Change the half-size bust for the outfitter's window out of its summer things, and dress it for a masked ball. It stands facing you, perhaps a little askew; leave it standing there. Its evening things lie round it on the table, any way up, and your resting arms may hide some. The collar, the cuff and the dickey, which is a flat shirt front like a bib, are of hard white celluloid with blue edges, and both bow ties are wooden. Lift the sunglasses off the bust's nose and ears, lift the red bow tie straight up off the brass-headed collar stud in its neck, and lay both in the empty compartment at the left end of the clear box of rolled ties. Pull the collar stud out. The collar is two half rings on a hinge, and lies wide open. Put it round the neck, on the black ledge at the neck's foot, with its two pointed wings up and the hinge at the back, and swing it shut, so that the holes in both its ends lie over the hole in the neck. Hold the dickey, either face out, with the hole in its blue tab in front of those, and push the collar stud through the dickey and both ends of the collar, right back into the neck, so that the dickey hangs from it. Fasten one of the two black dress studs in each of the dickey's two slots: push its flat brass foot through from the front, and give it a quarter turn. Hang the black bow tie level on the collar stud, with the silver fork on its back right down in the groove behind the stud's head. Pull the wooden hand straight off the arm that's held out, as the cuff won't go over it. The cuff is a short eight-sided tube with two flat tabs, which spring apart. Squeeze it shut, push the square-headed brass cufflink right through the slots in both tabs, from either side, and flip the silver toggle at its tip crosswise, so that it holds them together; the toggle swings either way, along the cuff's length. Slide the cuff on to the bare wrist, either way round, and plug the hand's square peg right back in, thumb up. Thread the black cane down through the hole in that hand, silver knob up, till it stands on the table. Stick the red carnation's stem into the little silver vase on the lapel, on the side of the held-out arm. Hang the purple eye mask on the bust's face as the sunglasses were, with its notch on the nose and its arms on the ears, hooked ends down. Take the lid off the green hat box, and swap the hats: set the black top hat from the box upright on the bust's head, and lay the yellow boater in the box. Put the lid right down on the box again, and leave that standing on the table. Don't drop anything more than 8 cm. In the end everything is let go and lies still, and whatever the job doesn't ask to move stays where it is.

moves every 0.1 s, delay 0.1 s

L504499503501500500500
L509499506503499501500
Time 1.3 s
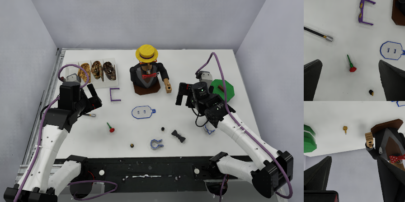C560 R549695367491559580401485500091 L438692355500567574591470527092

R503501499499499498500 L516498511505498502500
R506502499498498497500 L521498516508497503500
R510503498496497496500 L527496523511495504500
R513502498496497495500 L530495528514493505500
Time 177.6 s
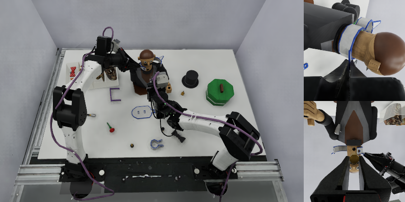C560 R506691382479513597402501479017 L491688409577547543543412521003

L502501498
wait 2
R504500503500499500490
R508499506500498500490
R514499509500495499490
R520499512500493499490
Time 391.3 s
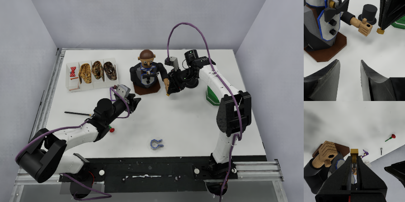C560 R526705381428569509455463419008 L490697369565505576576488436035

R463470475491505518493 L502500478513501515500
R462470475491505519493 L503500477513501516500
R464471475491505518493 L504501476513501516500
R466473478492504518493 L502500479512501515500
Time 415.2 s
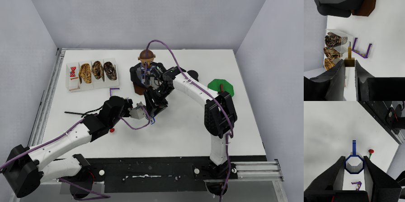C560 R504710351442578477430438464036 L474697364536548580522579443016

R488469511491521518490 L505500487511510526490
R489470510494516517490 L505500487512510526490
R490474506497510514490 L504501488511509526490
R492478503499505511490 L503503488511508526490
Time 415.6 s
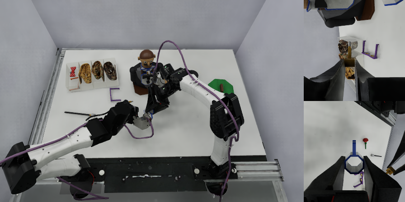C560 R502706354431571484431429485036 L479695359538546580498587451016

R493480501500502509490 L503502489511508525490
R494481500501500508490 L503503490510508525490
R495481500502500508490 L504505489510509527490
R496482500502499508490 L506505488511510529490
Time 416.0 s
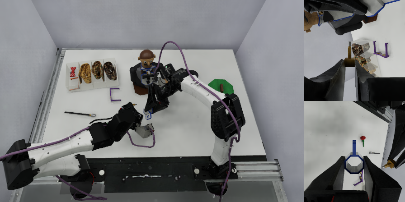C560 R502705354429569485432427489036 L484693355540545580477589462016

R496483500502499507490 L508506485512510530490
R498488500501499505490 L509504485512510530490
R499495500 L503505490509506524490
L502504492509506524490
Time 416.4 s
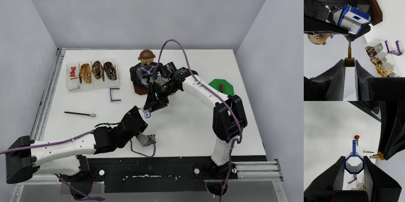C560 R500701354425564485437423487036 L490693349542545579454585476016

L501501494509505522490
L502500494509505521490
L503499494509506520490
L502498496509505518490
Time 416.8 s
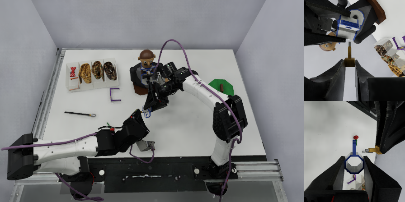C560 R500701354424564485438423487036 L492693346542546578439578487016

L502497497509505517490
L502498497508504516490
L502498497507503515490
L502499497507502514490
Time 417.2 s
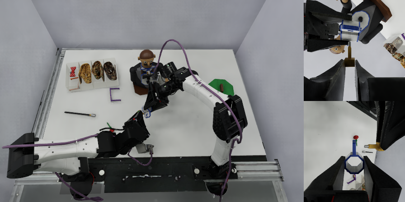C560 R500701354424564485438423487036 L494693344543546578430571496016

L500498499505501512490
L498498501504499509490
L496497503503498507490
L496498503503497506490
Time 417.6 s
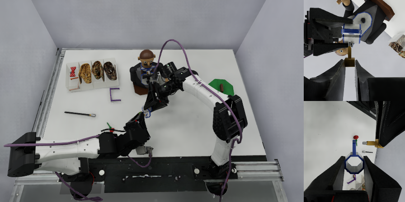C560 R500701354424564485438423487036 L496693343543547577426567501016

L496498503503497505490
L496498503503497505490
L497498502502498504490
L497499501501498503490
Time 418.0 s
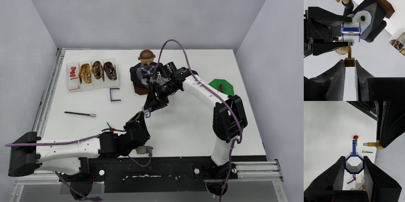C560 R500701354424564485438423487036 L495692344541547579424565501016

hold
hold
hold
hold
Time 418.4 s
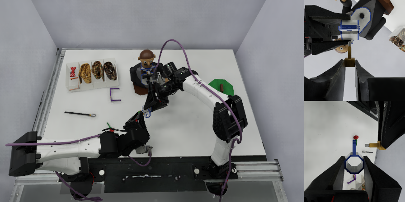C560 R500701354424564485438423487036 L495692344538547580422563501016

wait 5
L502502501
L504504501499501499490
L505506502
L506506503
L507506503499501498490
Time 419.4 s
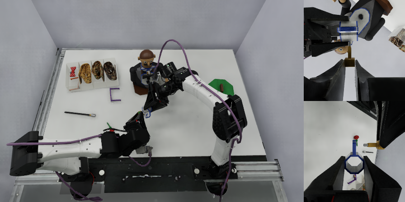C560 R500701354425564485437423487036 L495693344538548579421562500016

L508507502498502498490
L506506501498502498490
L505504501498502497490
L503502501499502497490
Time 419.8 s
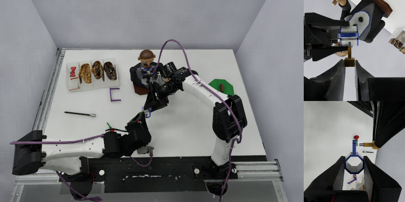C560 R500701354425564485437423487036 L496694344538548579421561501016

L503502501499501497490
L502503501
L501503501
L501503501
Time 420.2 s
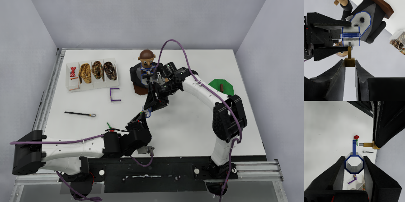C560 R500701354425564485437423487036 L497694344539548579422562501016

L500504501
L499505501
L498505500
L498504500
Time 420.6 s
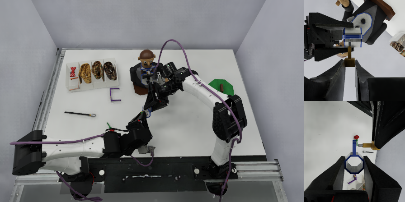C560 R500701354425564485437423487036 L497694344541547578423564501016

L499502500
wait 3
L500501500
L501502501
L502503501
L503504501
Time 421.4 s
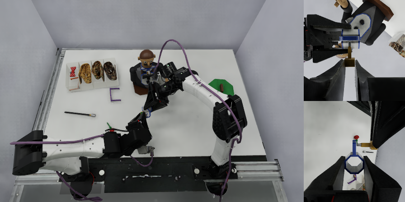C560 R500701354425564485437423487036 L497695344540548578423564501016

L503504501
L503504501
L503504501
L504504501
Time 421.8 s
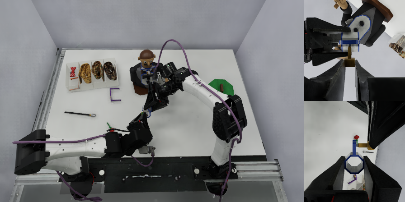C560 R500701354425564485437423487036 L498697345540548578423563501016

L504503501
L503503501
L503503500
L503504500
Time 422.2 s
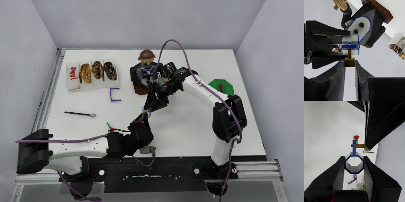C560 R501701354425564485437423487036 L499698345540548578423564500016

L502504500
L502503499
hold
hold
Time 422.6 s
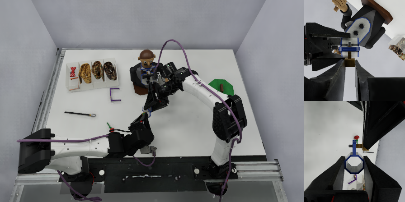C560 R501701354425564485437423487036 L500698345540548578423564500016

hold
L502502499
L504503499
L505504499
L506505498
L506505498
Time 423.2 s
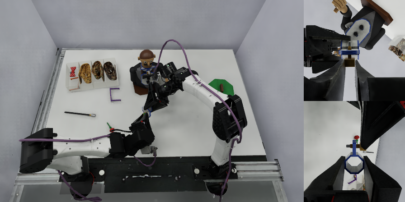C560 R501701354425564485437423487036 L500699345540548578423564500016

L505505498
L503503499
L502501498
L501501498
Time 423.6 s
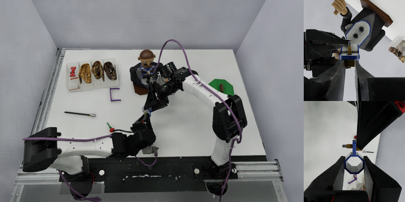C560 R501701354425564485437423487036 L502701346540548578423563500016

L501501498
L501501498
L501501498
L501501498
L501501498
L501501498
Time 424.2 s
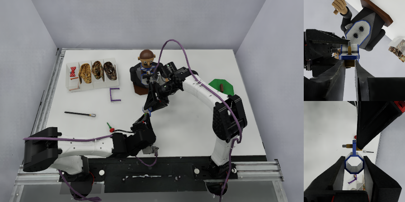C560 R501701354425564485437423487036 L502701346539548579423563500016

hold
hold
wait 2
L500501499500501501514
hold
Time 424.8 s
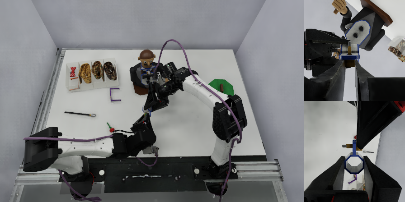C560 R501701354425564485437423487036 L502701346539547579423564500016

hold
L499501500500501501492
L499501501500501501491
L499501501500501501493
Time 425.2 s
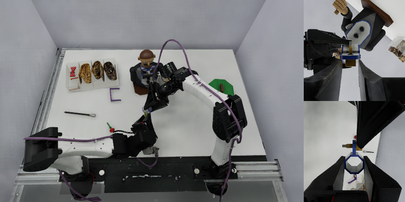C560 R501701354425564485437424487036 L502701345540547579423564500024

hold
hold
hold
L499500500499500500508
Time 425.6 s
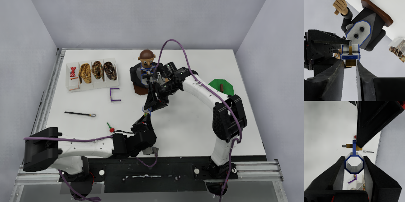C560 R501701354425564485437424487036 L502701345540547579423563501020

L499500499499500500508
L496498497499500501506
L494496495
L490491491
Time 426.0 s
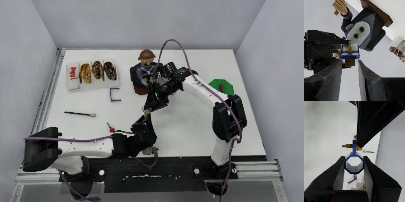C560 R501701355425564485437424487036 L502701345540548578422563501027

L487487489
L486482487
L484480488501497498500
L486483494502495498500
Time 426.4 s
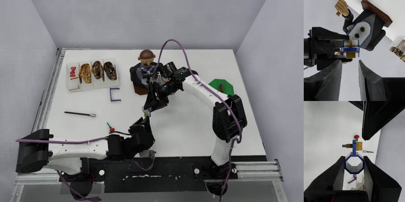C560 R501701355425564485437423487036 L500699341542550576422562503027

L489486500502494498500
L492489503503494499500
L494490504503494498500
L495489505503494498500
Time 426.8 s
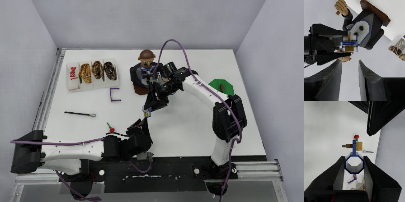C560 R501701355425564485437423487036 L498698339543551575422562503027

L496488505503494497500
L497489504503495498500
L499489503502497497500
L501491502502498498500
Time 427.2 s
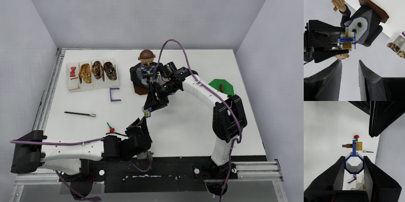C560 R501701355425564485437423487036 L497697340540549577422562501027

L501495501
L501498500
hold
hold
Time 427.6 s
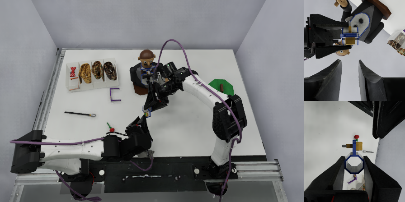C560 R501701355425564485437423487036 L497695340539547579423563500027

hold
R500497501499502501490 L501500500499500498500
R500494502498504501490 L501500501498500495500
R500487504497506503490 L501500502497499491500
R501481507497508506490 L501499502496498488500
R502473513495513510490 L503499502494497482500
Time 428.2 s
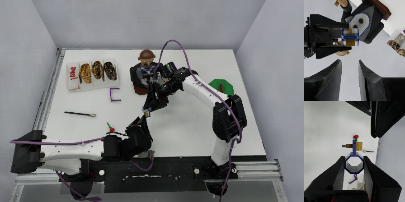C560 R500700355424564485437423491036 L497695340540547579424565499027

R504466517494517513490 L502501503492496478500
R506468517492520515490 L502502505490495474500
R505474516490520516490 L501505506489495472500
R504481516490519516490 L501506505489495471500
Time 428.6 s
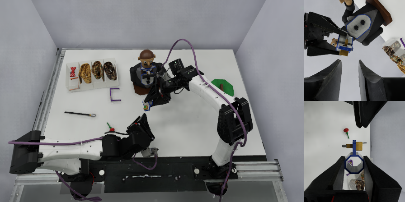C560 R501692359416555494445417506036 L497693341545543579438578492027

R503484517490519516490 L502506505489495470500
R504490518490519516490 L502504505489495469500
R505493518491520516490 L502503505489495468500
R505498516492518514490 L502503505489495468500
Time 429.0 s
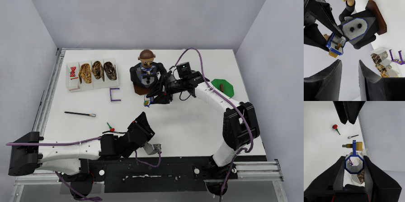C560 R503691362410544504459413527036 L497693343549538578460590482027

R504501514494515511490 L502503504489496467500
R503499511498510508490 L503503504489496468500
R502497508501506505490 L502502504489496468500
R502496506503504503490 L503500504490496469506
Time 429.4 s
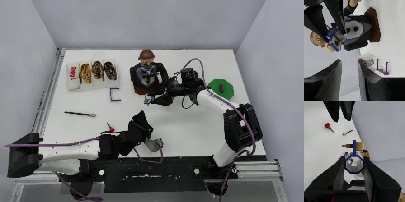C560 R504693365408537511470413540036 L497694344554531579487595472027

R503497504503503502490 L503500504490496469506
R503499503503503501490 L503500504490496470507
R504500502503502500490 L502501504490496470500
R504501502503502500490 L502501504490496470505
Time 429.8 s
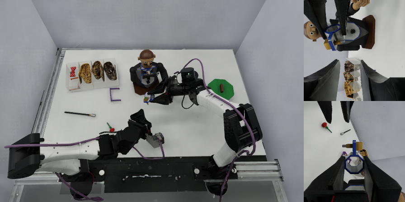C560 R503692366407535512472412540036 L497693345556523580513592464034

R504501502502502500490 L502502504490496470500
R503500501 L502502505490496469505
L501503505490496469500
L501505505490496470500
